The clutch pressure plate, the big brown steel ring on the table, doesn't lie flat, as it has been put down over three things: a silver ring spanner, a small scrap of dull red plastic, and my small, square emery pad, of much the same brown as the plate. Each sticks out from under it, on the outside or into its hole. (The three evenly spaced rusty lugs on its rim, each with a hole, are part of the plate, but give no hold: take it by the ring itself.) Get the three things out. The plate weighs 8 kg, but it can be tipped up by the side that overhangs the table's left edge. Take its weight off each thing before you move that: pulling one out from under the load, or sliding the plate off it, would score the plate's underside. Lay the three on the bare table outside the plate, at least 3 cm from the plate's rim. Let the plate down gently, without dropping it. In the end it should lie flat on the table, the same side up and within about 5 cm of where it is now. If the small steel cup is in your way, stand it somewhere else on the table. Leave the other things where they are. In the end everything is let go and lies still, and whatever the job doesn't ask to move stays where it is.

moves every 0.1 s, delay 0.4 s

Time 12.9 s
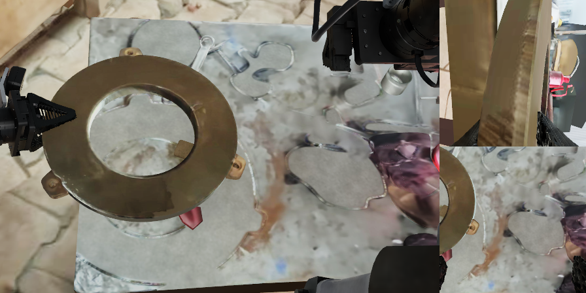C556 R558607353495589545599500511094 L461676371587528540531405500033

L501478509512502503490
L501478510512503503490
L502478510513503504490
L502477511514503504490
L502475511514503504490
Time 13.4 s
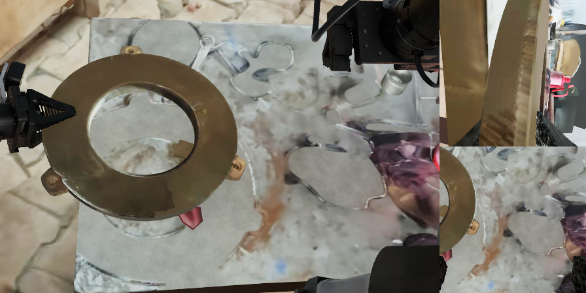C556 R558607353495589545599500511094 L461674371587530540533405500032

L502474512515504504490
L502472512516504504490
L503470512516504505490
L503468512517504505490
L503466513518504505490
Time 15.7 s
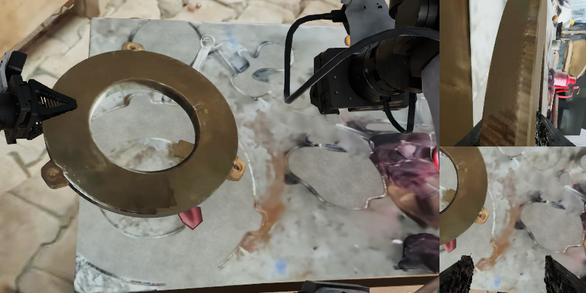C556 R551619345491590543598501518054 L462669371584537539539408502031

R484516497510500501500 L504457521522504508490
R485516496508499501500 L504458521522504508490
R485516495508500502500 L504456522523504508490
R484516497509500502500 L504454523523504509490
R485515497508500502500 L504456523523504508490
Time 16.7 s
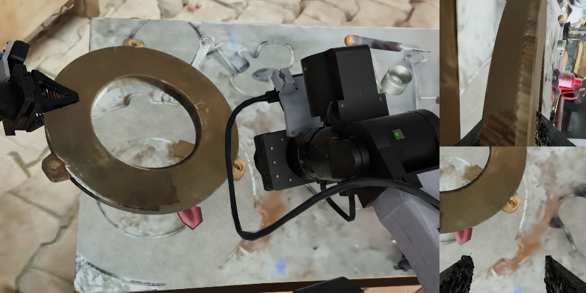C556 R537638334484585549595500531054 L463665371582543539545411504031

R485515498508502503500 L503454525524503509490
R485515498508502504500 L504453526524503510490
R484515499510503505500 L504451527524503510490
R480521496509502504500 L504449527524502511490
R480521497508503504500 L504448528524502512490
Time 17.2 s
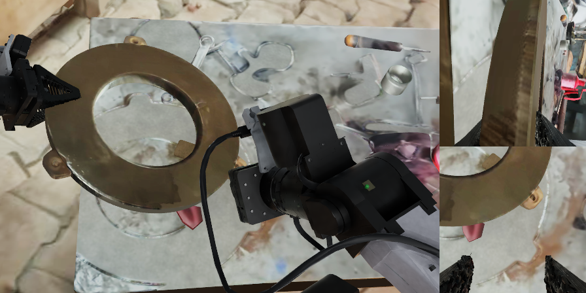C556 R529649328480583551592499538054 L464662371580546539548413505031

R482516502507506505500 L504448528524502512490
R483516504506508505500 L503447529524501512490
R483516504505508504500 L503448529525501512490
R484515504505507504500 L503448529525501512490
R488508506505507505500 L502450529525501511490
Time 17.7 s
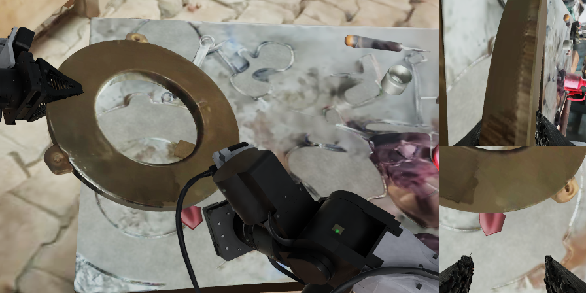C556 R522659323476581554590497544054 L465659371578550538553415505031

R493501508505507505500 L502449530525501512490
R496496508505506505500 L502448531525500513490
R497496507505504504500 L501451531525501512490
R499498505504503502500 L500455531525501510490
R500498504503503502500 L498460530525501508490
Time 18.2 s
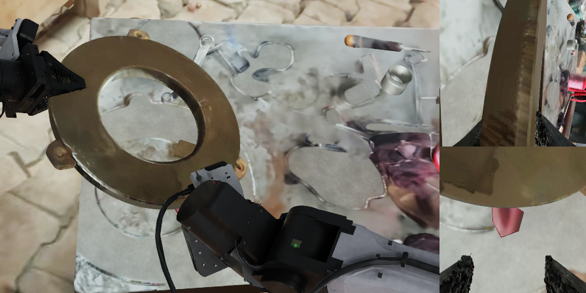C556 R517667322477580555591497542054 L466656371575554538557418505031

R500498504503503501500 L498464530524502507490
R500499503502502501500 L497467530524502506490
R500499502 L497469529524502505490
L497472529524503504490
L496474529523503504490
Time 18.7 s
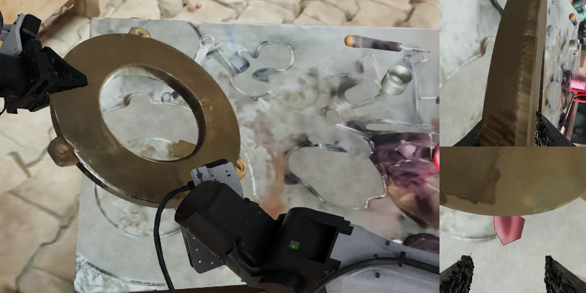C556 R516666323477578558592499539054 L466654372574556538559419505031

L497473529523503504490
L497473529523503504490
L498473529523503504490
L498473529523503504490
L498473529523503504490
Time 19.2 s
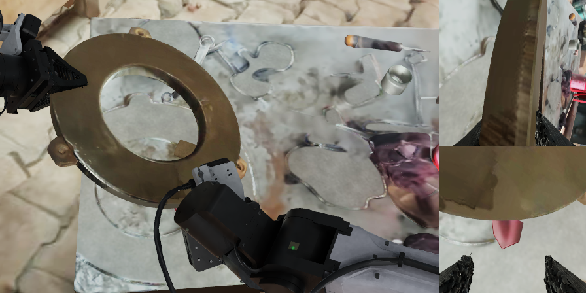C556 R516666323477577560593499538054 L466654372574556538559419505031

L498473529523503504490
L498473529523503504490
L498473529523503504490
R499503501 L497473529523503504490
R499506502 L497473529523503504490
R498507502 L498473529523503504490
R497508503 L498473528523503504490
R496507504 L498473529523503504490
R496506504 L497473529523503504490
R495506503 L498473529523503504490
R494507503 L498473529523503504490
R495507503 L498473529523503504490
R495507503 L497473529523503504490
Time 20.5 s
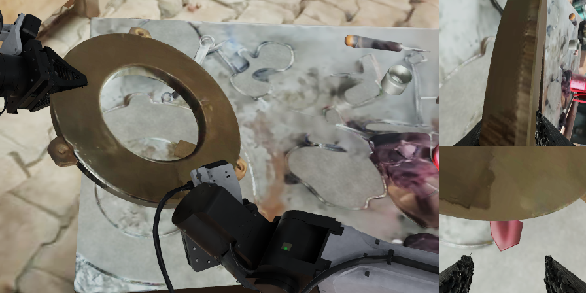C556 R516668324478577560593498537054 L466654372574556538559419505031

R494507503 L497473529523503504490
R493506502 L498473529523503504490
R493507502 L498473528523503504490
R493507503 L498473529523503504490
R494507502 L498473529523503504490
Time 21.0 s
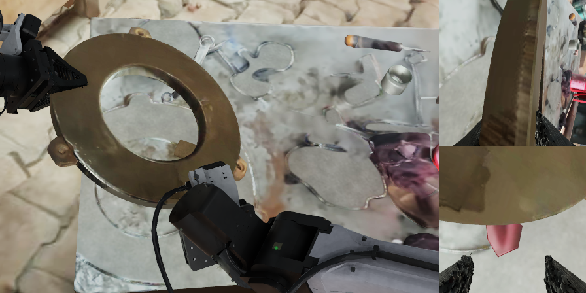C556 R516671326479577560593497536054 L466654372574556538559419505031

R494507503 L498473529523503504490
R493507503500497502500 L498473529523503504490
R494507503 L497473529523503504490
R494507502499497501500 L497473529523503504490
R493506503499497501500 L498473529523503504490
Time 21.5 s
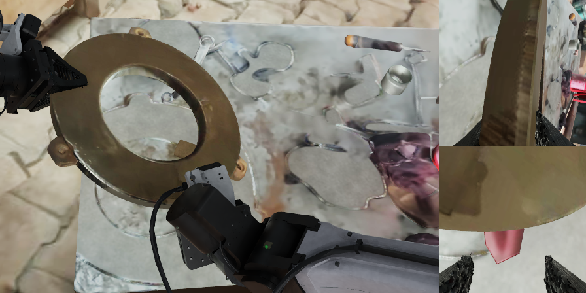C556 R515674327480577560593497536054 L466654372574556538559419505031

R493506503499497501500 L498473529523503504490
R494504501499497501500 L498473529523503504490
R495502500499497501500 L497473529523503504490
R496501499499497501500 L498473529523503504490
R497501499 L498473529523503504490
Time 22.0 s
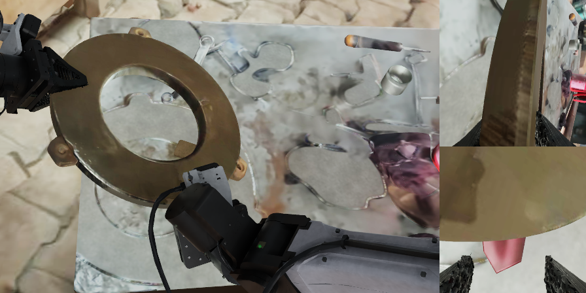C556 R515677328480577560593497536054 L466654372574556538559419505031

R497502499 L498473529523503504490
R498502498 L497473529523503504490
R498501498 L498473529523503504490
L498473529523503504490
R499503501 L498473529523503504490
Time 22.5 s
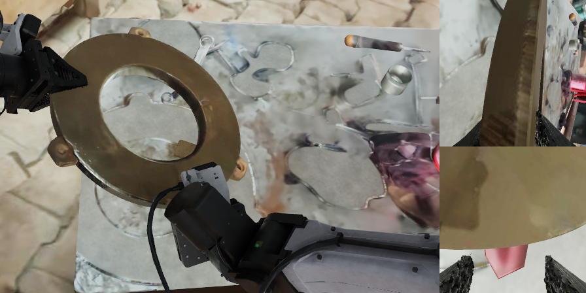C556 R514677329478577560593498536054 L466654372574556538559419505031

R499506502 L497473529523503504490
R499506503 L497473529523503504490
R499506502 L498473529523503504490
R499505503 L498473529523503504490
R500500500500500500500 L498473529523503504490
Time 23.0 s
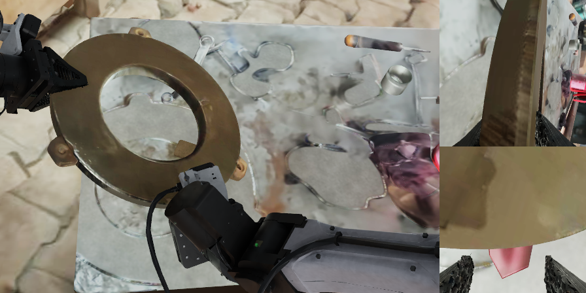C556 R513678328477578559592498538054 L466654372574556538559419505031

R500500500500500500500 L497473529523503504490
L498473529523503504490
L498473529523503504490
R501500499500500499495 L498473529523503504490
R501500499500500499495 L497473529523503504490
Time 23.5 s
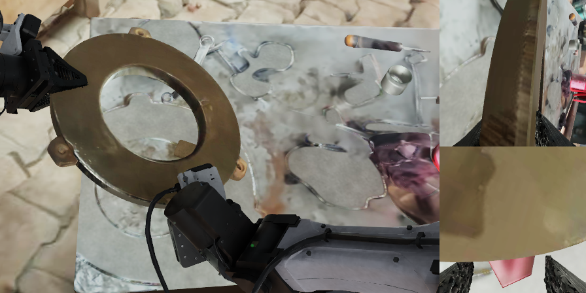C556 R512680329476577559592499538054 L466654372574556538559419505031

R501500499500500499492 L498473529523503504490
R501500499500500499492 L498473529523503504490
R501500500500500499492 L498473529523503504490
R502500500500501499492 L497473529523503504490
R502500500500501499492 L498473529523503504490
R502500500500500499492 L498473529523503504490
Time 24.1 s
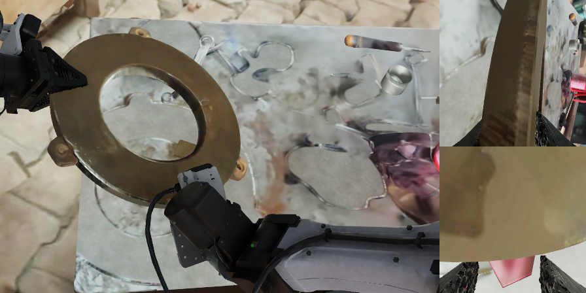C556 R512680329476577559592499538045 L466654372574556538559419505031

R502496498500501500492 L498473529523503504490
R503493496500501500492 L497473529523503504490
R503493496500501500495 L497473529523503504490
R500494499500501500495 L498473529523503504490
R499495501501501501506 L498473529523503504490
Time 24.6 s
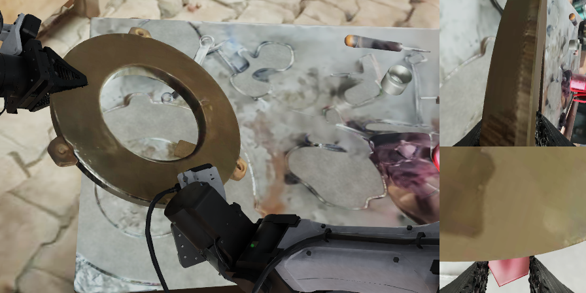C556 R513680329477577559592499538032 L466654372574556538559419505031

R497494503 L498473529523503504490
R497494503 L498473529523503504490
R497494503 L498473529523503504490
R497494503 L498473529523503504490
R496494503 L497473529523503504490
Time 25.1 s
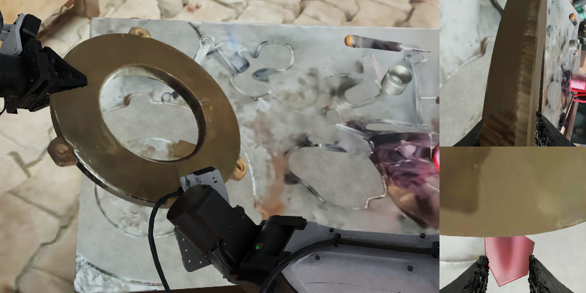C556 R514679328478578558592497539032 L466654372574556538559419505031

R496494503 L497473529523503504490
R496495503 L498473529523503504490
R498497502 L498473528523503504490
R499498501 L498473529523503504490
R499499501 L498473529523503504490
L498473529523503504490
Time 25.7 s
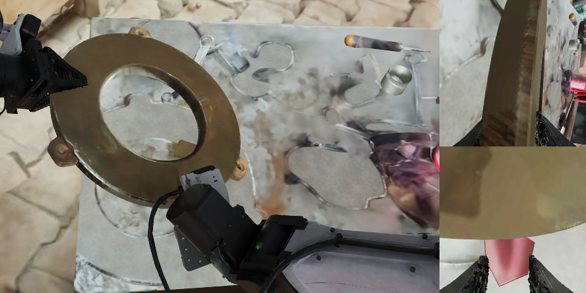C556 R514679328478578558592497539032 L466654372574556538559419505031

L497473529523503504490
L497473529523503504490
R501495495 L498473529523503504490
R504490490 L498473529523503504490
R510487488 L498473529523503504490
R518489489499502498500 L497473529523503504490
R531495496497504496500 L498473529523503504490
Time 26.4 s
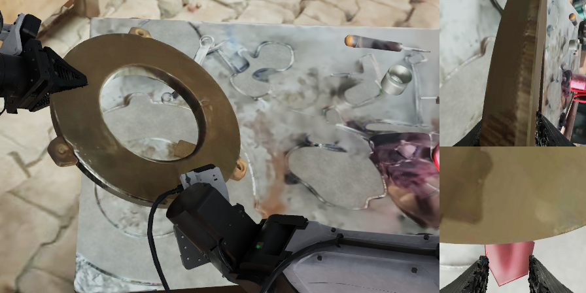C556 R514678328477577559592498538032 L466654372574556538559419505031

R540500501497505494506 L498473529523503504490
R546503505496504494506 L498473529523503504490
R545507503494501493500 L497473529523503504490
R500500500500500500506 L497473529523503504490
R500500500500500500500 L498473529523503504490
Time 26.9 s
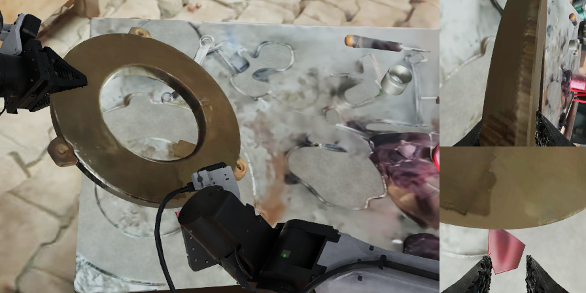C556 R516670327474573563593502536027 L466654372574556538559419505031

R494501498500498500506 L498473528523503504490
R508496507501505502500 L498473529523503504490
R502498503501502501506 L498473529523503504490
L498473529523503504490
R500501501499500500506 L498473529523503504490
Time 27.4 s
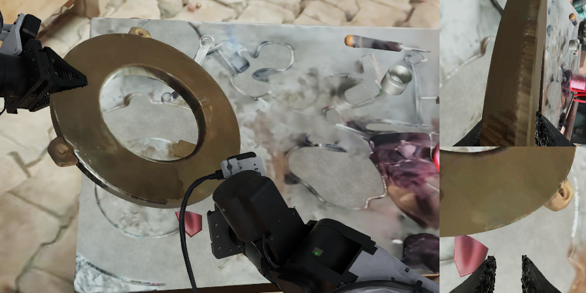C556 R525667330479572566596501529021 L466654372574556538559419505031

L497473529523503504490
R499501500499499500506 L497473529523503504490
L497473529523503504490
R498501500499499501506 L498473529523503504490
R498500500 L498473528523503504490
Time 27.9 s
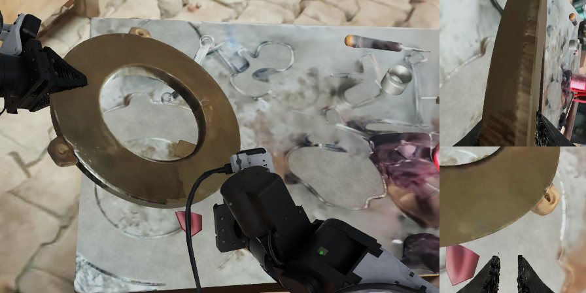C556 R526666332480570568597502526015 L466654372574556538559419505031

R498500500500499501506 L498473529523503504490
R497499500 L498473529523503504490
R498499500500499500506 L498473529523503504490
L498473529523503504490
R499499500501499500506 L498473529523503504490
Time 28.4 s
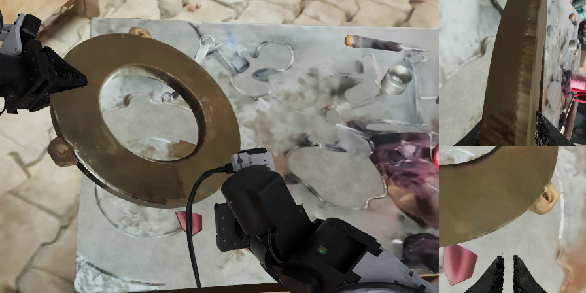C556 R526667332480571568597503525009 L466654372574556538559419505031

L498473529523503504490
R500500500501499500506 L497473529523503504490
L497473529523503504490
R500501500500500500506 L497473529523503504490
L498473528523503504490
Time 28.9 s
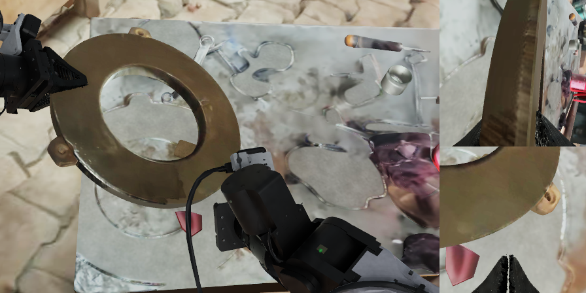C556 R526666332480571567597503526004 L466654372574556538559419505031

R500501499500500500506 L498473528523503504490
L498473529523503504490
R496502494495501498540 L498473529523503504490
R492503488490502496540 L498473529523503504490
R489502484486503494537 L498473529523503504490
R492503482484506492515 L497473529523503504490
R497505483484508491507 L498473529523503504490
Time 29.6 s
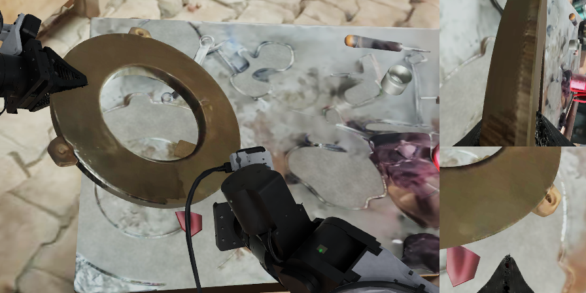C556 R526666332479571568596503526009 L466654372574556538559419505031

R500507484484509490500 L498473529523503504490
R506507488488508491500 L498473529523503504490
R505508490492506493500 L497473529523503504490
R505508490495504495500 L497473529523503504490
R502507491497503495500 L498473529523503504490
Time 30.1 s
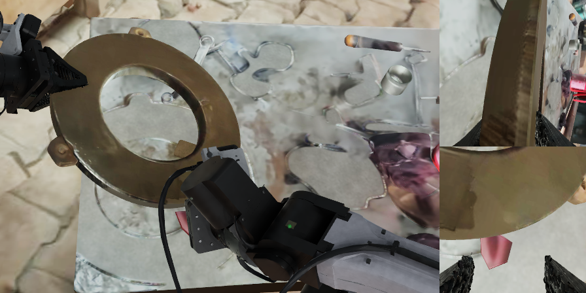C556 R518665327480580557596504529054 L466654372574556538559419505031

R501506493497504495500 L498473529523503504490
R501505496498504496500 L498473529523503504490
R500503499499504496500 L498473529523503504490
R501503500500504496500 L498473529523503504490
R501501501501503497500 L497473529523503504490
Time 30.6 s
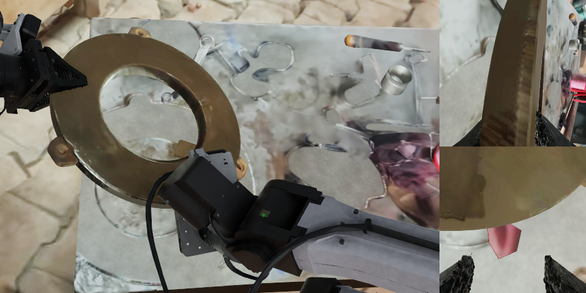C556 R515668324485586549597502525054 L466654372574556538559419505031

R503500502502503497500 L497473529523503504490
R504498503502503498500 L498473529523503504490
R504499503502503497500 L498473528523503504490
R504499502502503497500 L498473529523503504490
R504499502502503497500 L498473529523503504490
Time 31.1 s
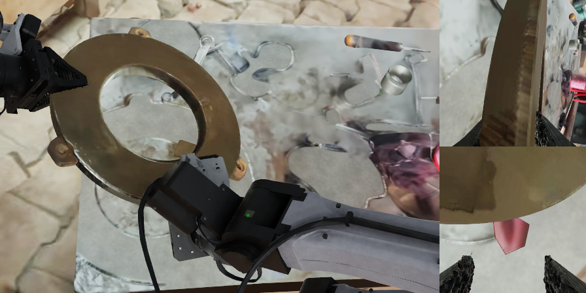C556 R513669323487587547597501525054 L466654372574556538559419505031

R504499502501503497500 L498473529523503504490
R504500501500502498500 L498473529523503504490
R505501500 L497473529523503504490
R505502499 L497473529523503504490
R505502498 L498473529523503504490
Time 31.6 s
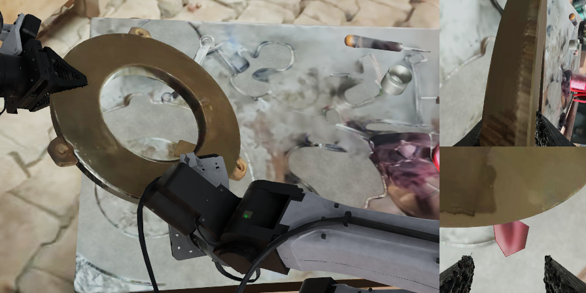C556 R513669324488586549597500523054 L466654372574556538559419505031

R504502498 L498473529523503504490
R503502498 L498473529523503504490
R502501499 L498473529523503504490
L498473529523503504490
L498473529523503504490
